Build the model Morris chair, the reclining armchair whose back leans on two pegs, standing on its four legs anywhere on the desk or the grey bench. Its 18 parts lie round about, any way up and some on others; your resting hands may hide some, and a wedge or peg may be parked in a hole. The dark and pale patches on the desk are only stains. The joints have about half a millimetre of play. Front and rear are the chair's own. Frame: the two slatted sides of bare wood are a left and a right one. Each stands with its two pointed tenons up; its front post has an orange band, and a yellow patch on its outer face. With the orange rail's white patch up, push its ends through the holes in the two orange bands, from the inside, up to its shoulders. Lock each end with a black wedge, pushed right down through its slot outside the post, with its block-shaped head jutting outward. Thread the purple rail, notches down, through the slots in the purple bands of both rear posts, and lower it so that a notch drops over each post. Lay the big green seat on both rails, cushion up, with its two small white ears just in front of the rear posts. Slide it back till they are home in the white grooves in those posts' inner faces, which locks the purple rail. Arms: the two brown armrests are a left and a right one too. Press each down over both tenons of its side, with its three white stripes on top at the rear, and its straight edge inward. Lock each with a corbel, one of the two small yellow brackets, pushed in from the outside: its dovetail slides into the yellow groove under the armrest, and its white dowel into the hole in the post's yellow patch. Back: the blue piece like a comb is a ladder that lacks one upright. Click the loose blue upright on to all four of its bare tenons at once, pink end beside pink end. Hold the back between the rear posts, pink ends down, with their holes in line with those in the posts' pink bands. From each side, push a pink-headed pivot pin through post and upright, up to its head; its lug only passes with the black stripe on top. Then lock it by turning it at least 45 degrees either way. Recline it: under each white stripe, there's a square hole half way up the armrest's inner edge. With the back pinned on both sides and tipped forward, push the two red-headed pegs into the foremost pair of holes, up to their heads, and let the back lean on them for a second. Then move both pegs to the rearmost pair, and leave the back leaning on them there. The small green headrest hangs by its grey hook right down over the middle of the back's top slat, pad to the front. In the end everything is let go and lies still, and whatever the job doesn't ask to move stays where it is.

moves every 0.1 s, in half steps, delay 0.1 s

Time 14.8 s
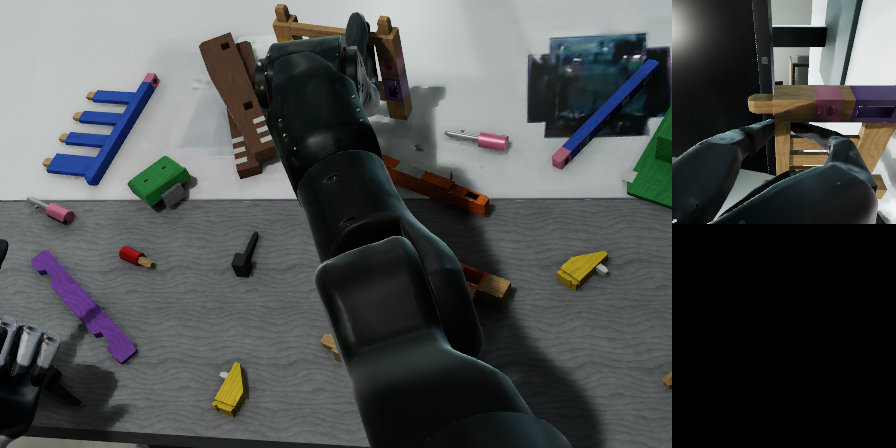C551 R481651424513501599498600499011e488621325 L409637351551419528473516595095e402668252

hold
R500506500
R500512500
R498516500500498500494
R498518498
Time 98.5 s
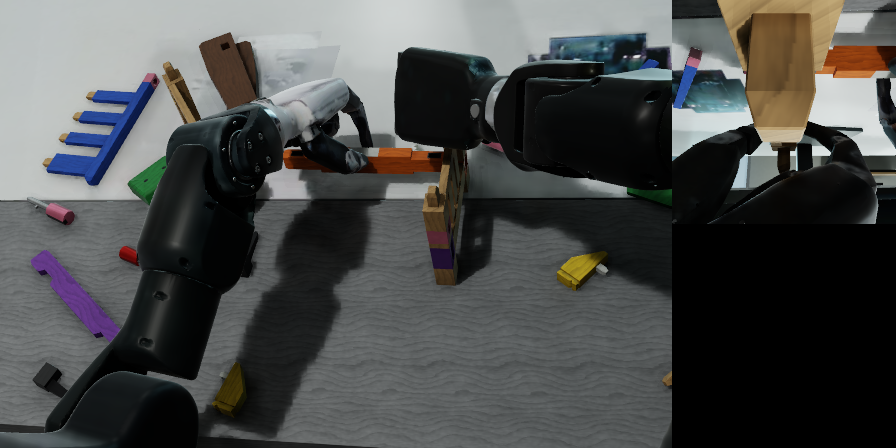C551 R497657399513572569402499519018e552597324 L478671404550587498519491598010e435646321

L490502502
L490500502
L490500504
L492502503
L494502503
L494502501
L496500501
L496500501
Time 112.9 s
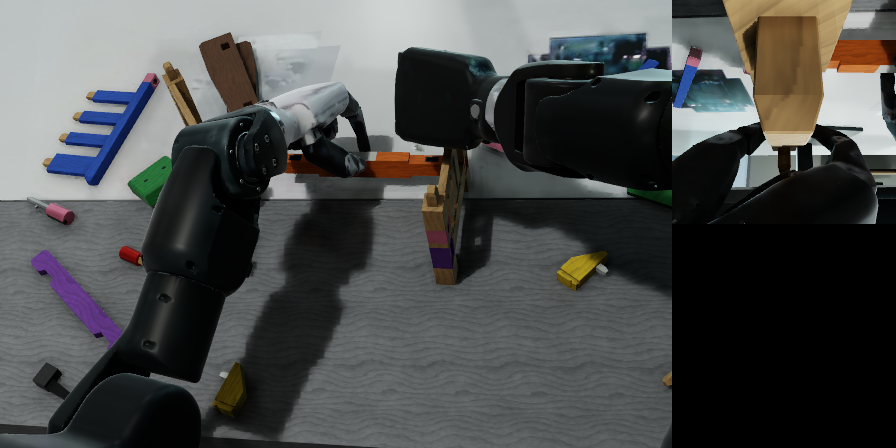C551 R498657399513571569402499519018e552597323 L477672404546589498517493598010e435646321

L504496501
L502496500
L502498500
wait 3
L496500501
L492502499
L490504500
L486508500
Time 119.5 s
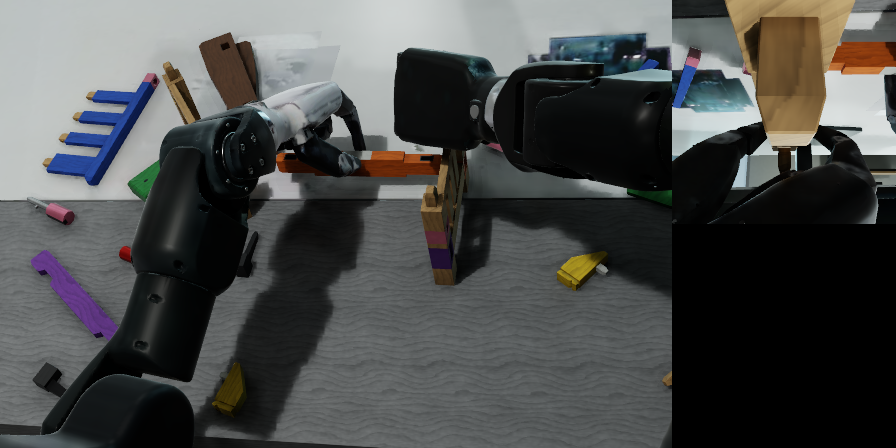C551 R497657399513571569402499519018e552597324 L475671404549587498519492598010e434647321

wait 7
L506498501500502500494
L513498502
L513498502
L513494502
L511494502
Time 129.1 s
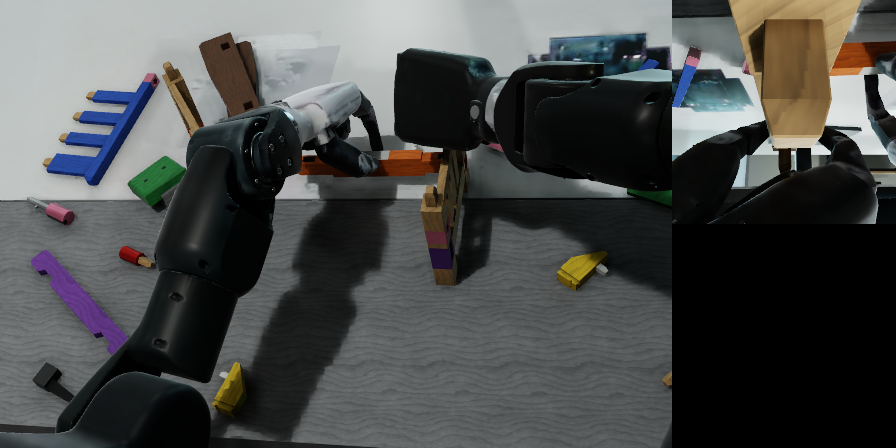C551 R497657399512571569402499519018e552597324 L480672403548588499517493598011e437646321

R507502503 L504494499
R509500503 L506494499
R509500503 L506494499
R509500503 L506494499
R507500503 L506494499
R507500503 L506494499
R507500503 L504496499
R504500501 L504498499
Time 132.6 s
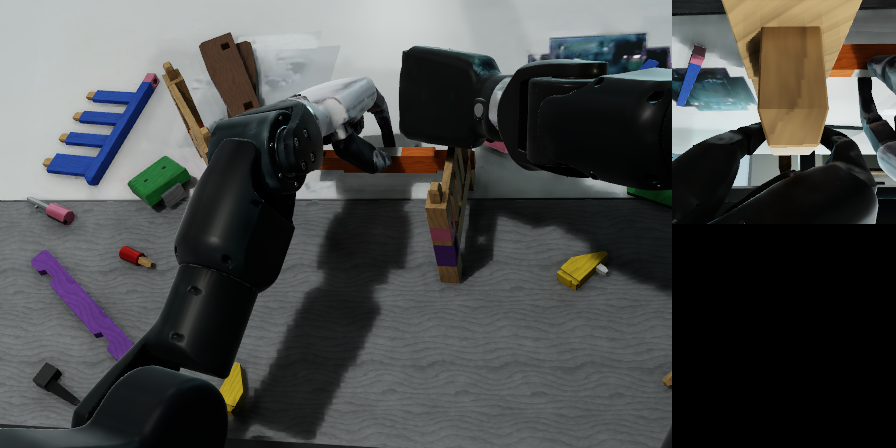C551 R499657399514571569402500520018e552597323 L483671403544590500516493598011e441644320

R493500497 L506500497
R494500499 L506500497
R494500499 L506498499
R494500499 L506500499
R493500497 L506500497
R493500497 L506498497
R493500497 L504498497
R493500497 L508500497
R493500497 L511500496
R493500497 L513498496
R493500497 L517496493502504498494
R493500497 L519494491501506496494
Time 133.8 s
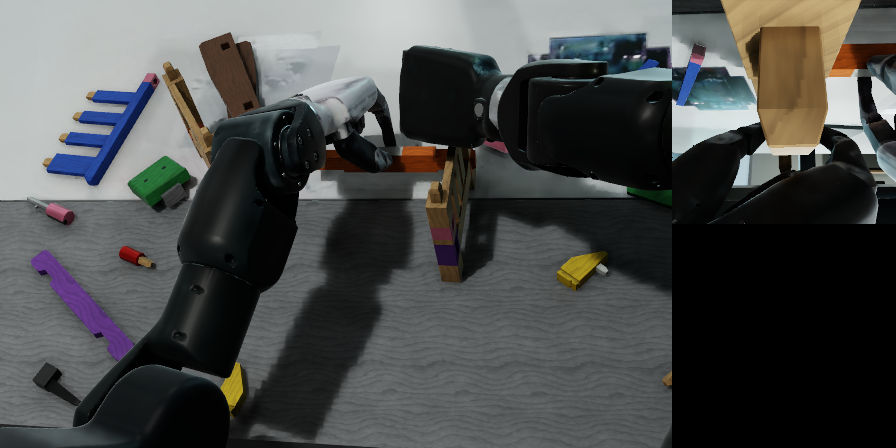C551 R499657400514571569402500520018e552597323 L483671403544590500515492599011e442643320

R493500495 L521494490501508496494
R493500495 L525496492499504496494
R495500497 L521498494500502500494
R495500497 L519496495
R493500497 L500500500500500500494
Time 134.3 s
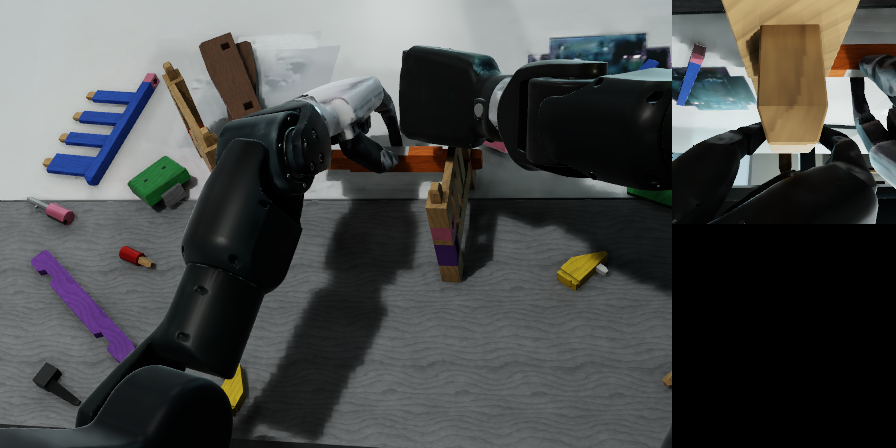C551 R499657400514571569402500520018e552597323 L485671403544590500516492598011e442643320

R493500497
R493500495
R493500495
R493500497 L506500499
R493500497 L510500496
R493500495 L513498496
R493500495 L515494491500504498494
R493500497 L500500500500500500494
R493502495 L500500500
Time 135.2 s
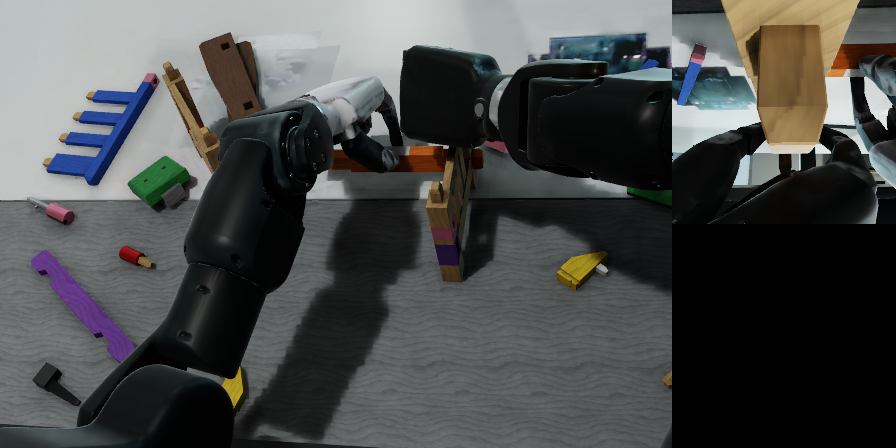C551 R499657400514571569402500520018e552597323 L485671403544590500515492599011e443643320

R493502495
R493500497
R493500497
R493502495
R493500495
R493500497
R493500495
R493500495
R493500497
R493502495 L502498500
R493502495 L502498500500498500494
R493500497 L504498499
R493500497 L504498497
R493500497 L504498497
R493500495 L504498499
R493502495
R493500497
R493500497 L504498499
R493502497 L504498499
R493502495 L502496500
R493502495 L498496498
R493500497 L492498499
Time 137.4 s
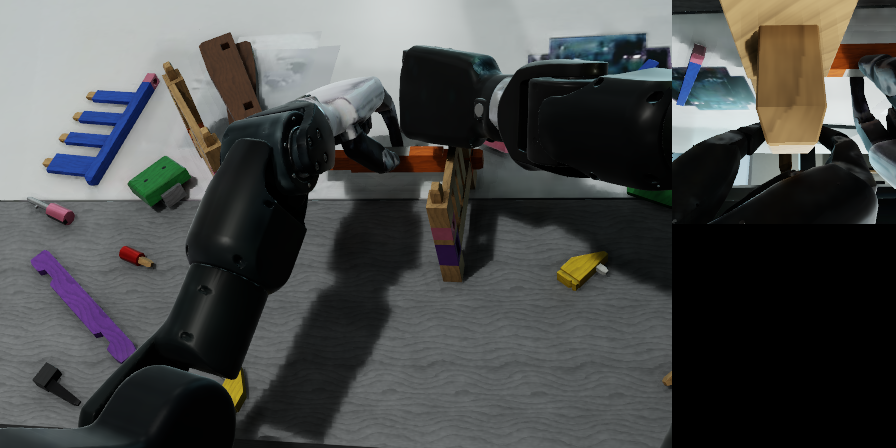C551 R499657400514571569402500520018e552597323 L485671403544590501514492599011e443643320

R493500497 L486498498
R497502496 L490498500
R502500500 L494498501
R509500503 L494498503
R509500503 L493498505
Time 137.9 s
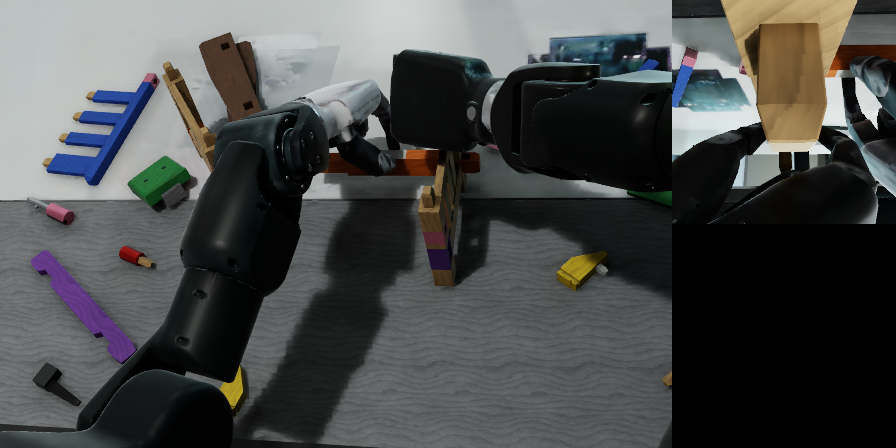C551 R496657399512571569402499518018e552597324 L484671402544590500515493599011e442644320

R509500503 L493500505
R509500503 L493498505
R509500503 L493498505
R507500503 L494498503
R507500503 L496500503
R506500501
R506500501
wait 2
L500500502500504500494
L503498504500508500494
L503498504498508500494
L503498506498508500494
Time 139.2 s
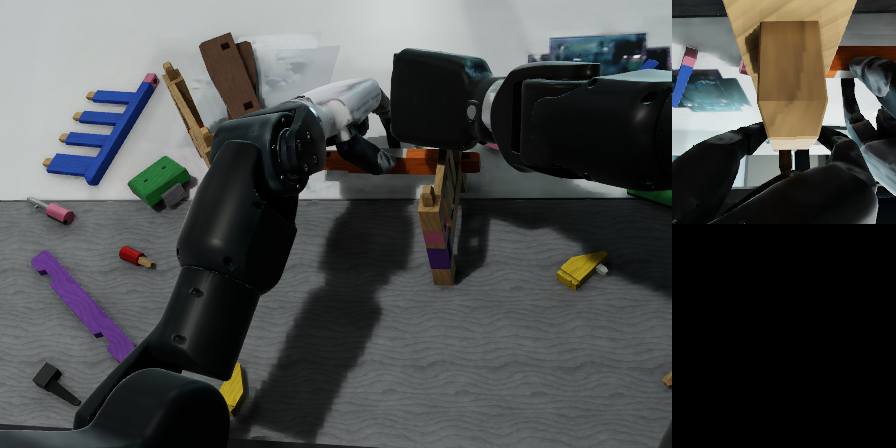C551 R496657399512571569402499518018e552597324 L484671402545590499518492598011e441644320

L506494501498504502494
L510492496501498504494
L509492494
L508496497500498498494
L507502495499496494494
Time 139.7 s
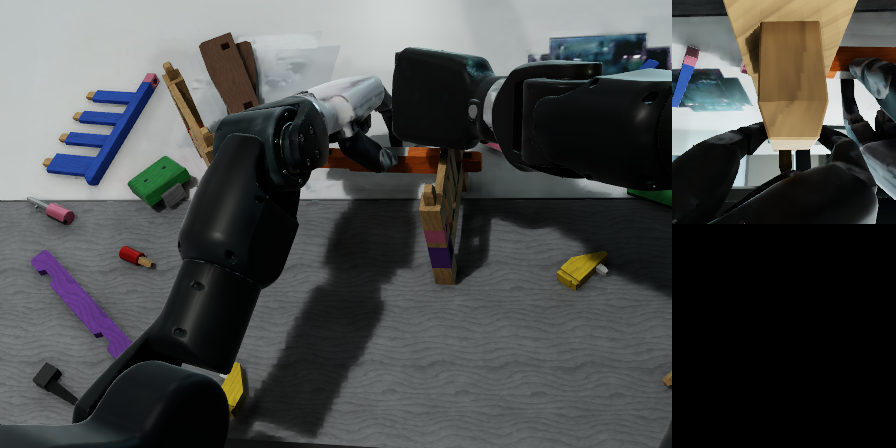C551 R497657399512571569402499519018e552597324 L485670403543590498519493598011e442643321

L508502499499500494494
L509500503499506496494
L508498501500506502494
L511494496501506506494
L510496496501500504494
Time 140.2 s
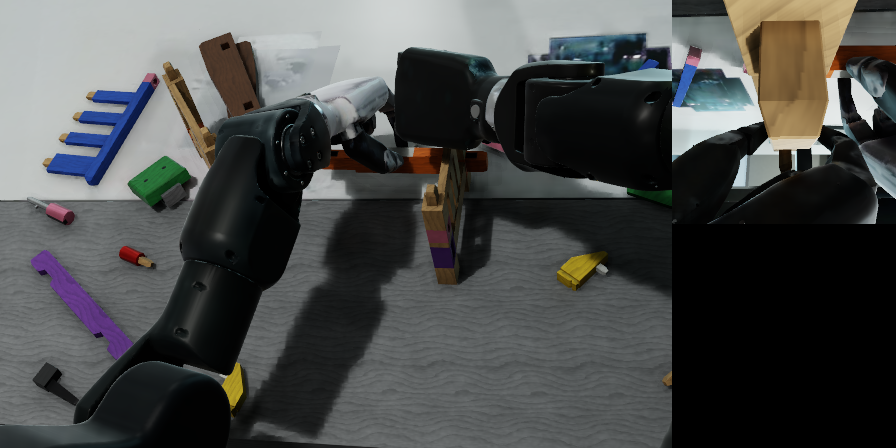C551 R497657399513571569402499519018e552597323 L486671402545589497519493598011e442643321

L506498497500498500494
L508498497
L506498497
L506500497
L506500497
L504500497
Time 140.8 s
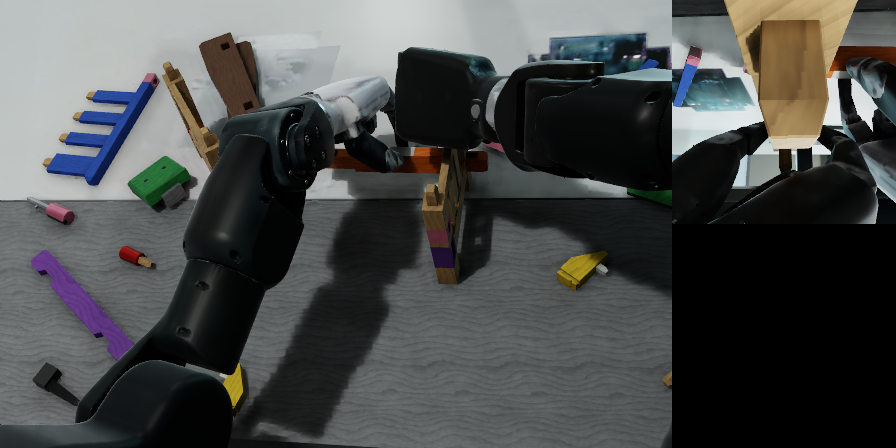C551 R498657399513571569402499519018e552597323 L486671402544590498518493598011e442643321

L504500497
L504500497
hold
L504498497
L504496499
L504496499500500500523
L504496499500500500523
L502496500500500500513
L494504501500498500505
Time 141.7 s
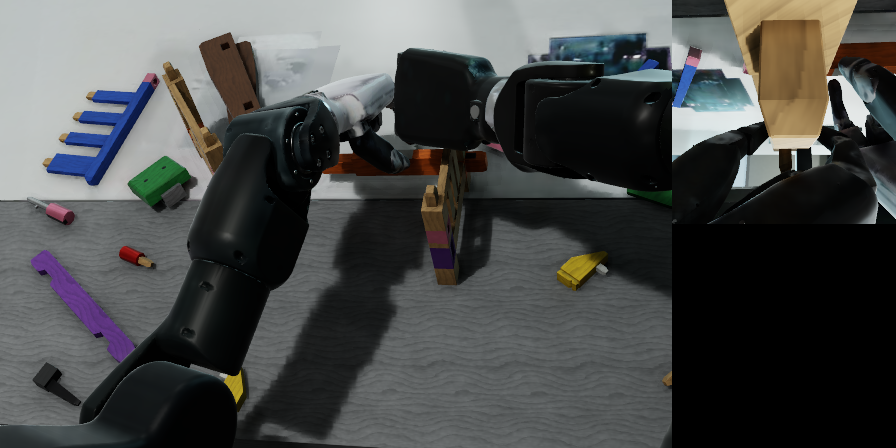C551 R497657399513571569402499519018e552597323 L488669402545589499519492598022e443642320

L490508502
L490506502
L494504501
L480482503500502502500
L466458506501502506500
L452432516510506512509
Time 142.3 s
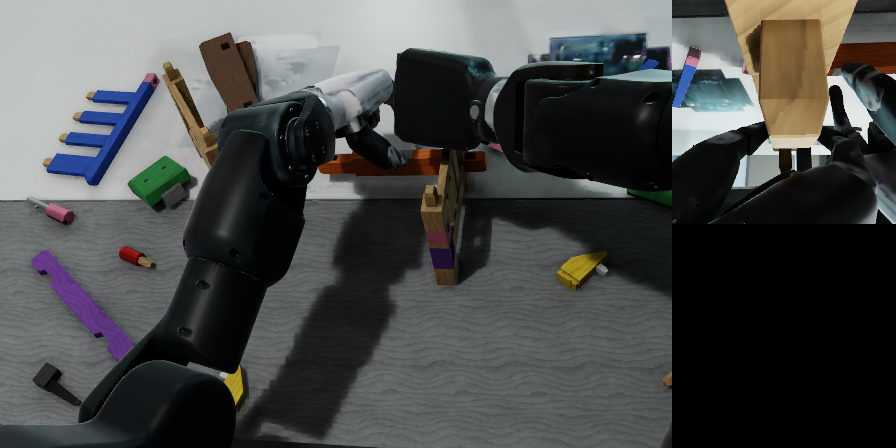C551 R497657399513571569402499519018e552597323 L486667402545589498519493598024e442642321

L445420522516512520509
L440422529520516523505
L436430531522518525500
L434456528521518527500
L433474524521516527500
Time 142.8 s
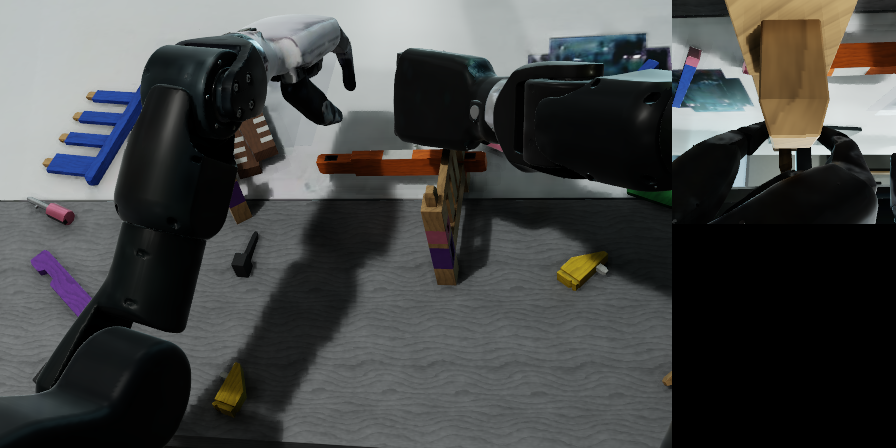C551 R497657399513571569402499519018e552597323 L473652406528596505534485593029e433641328

L433484524519516527500e425500527
L433486524519518527500e420496528
L425490527521516529500
L427488527521516527500
L433490522519518527500
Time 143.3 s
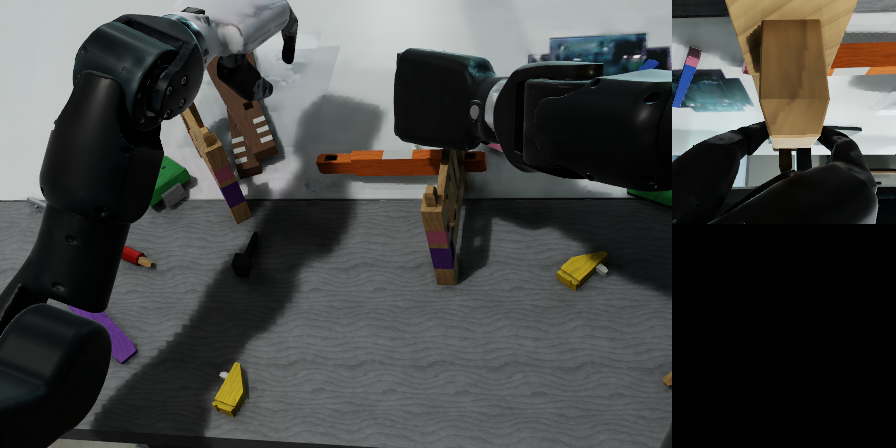C551 R497657399513571569402499519018e552597323 L458647412508598519553480582029e417639334

L431488522519518527500e404478522
L431492522519516527500e396470522
L420494528520514533500
L429506524517514528500
L445516520514514522500
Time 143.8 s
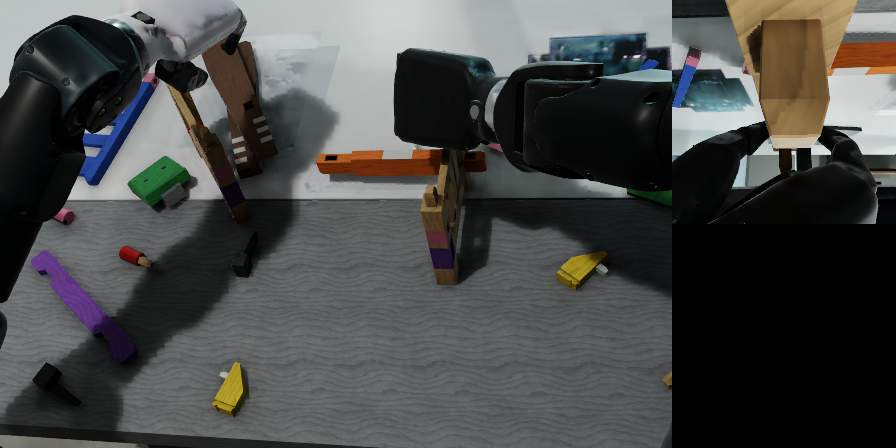C551 R497657399513571569402499519018e552597323 L443645417490593535570481569029e397635338

L461520511507508515500e442476504
L466526506504504511500e444474504
L467520510506504513500
L473514511506504511500
L481510507505502507500
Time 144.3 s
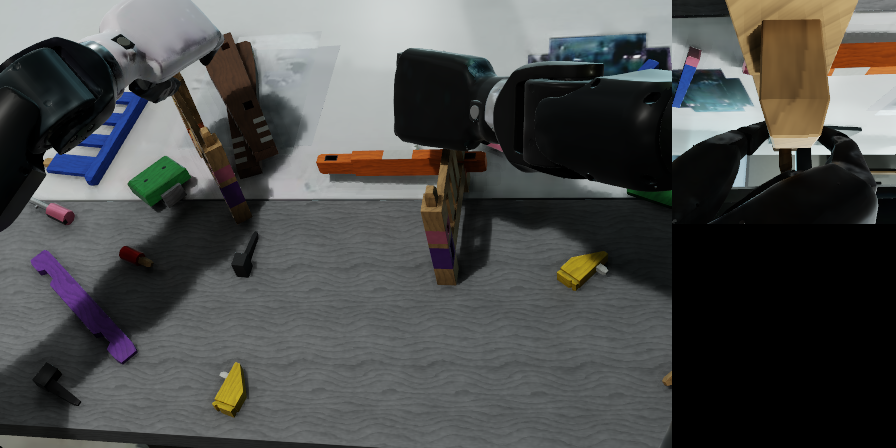C551 R497657399513571569402499519018e552597323 L436649420483589542577485562029e386631338

L485510505505502507500e472478503
L486512502503504506500e468474505
L483512505503504508500
L483506509505502507500
L487508506503502506500
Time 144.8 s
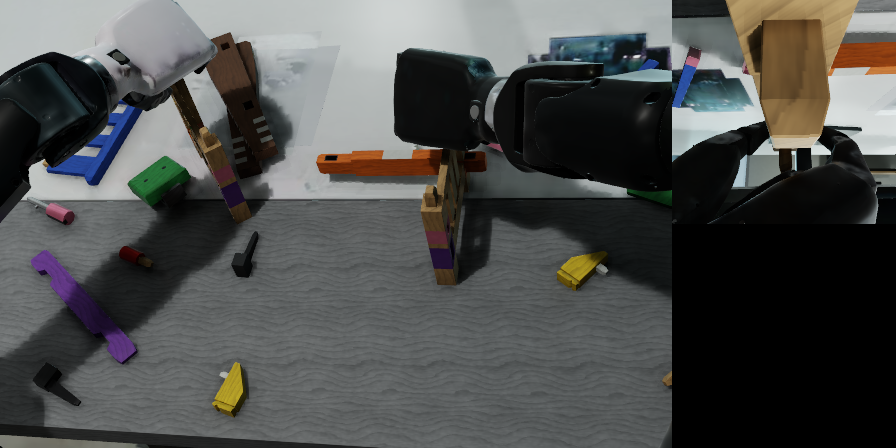C551 R497657399513571569402499519018e552597323 L433652421481587545579487559029e381628338

L492506503e488486502
L494502501e490488504
L496496503
L498494502
L502494502
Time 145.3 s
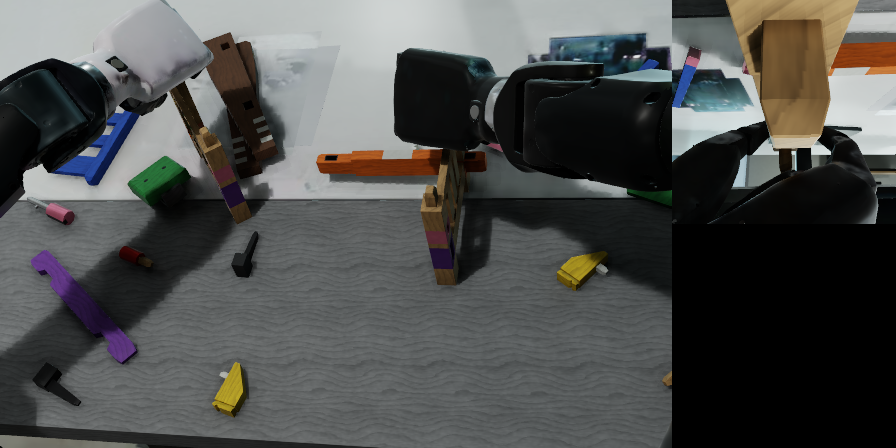C551 R497657399513571569402499519018e552597323 L431654421479586546580489559029e379627338

L502496502
hold
hold
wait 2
L501508504
L501514506
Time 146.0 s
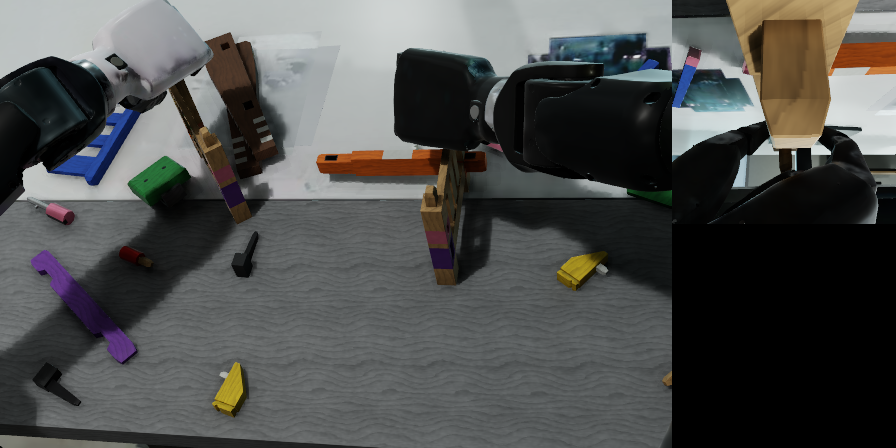C551 R497657399513571569402499519018e552597323 L431653422479586546580488559029e379627338

L497514505
L499514504
L497516507e494490503
L495514505e495488505
L495512505
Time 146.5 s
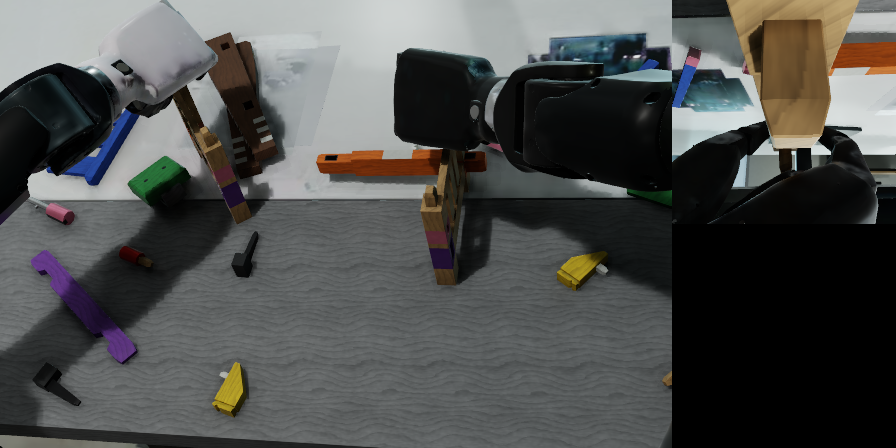C551 R497657399513571569402499519018e552597323 L432657423480586546580488558029e380627338

L491508510
L493506507502500500468
L496504503500500502468
L498502498500500502487
L498502498500500502486
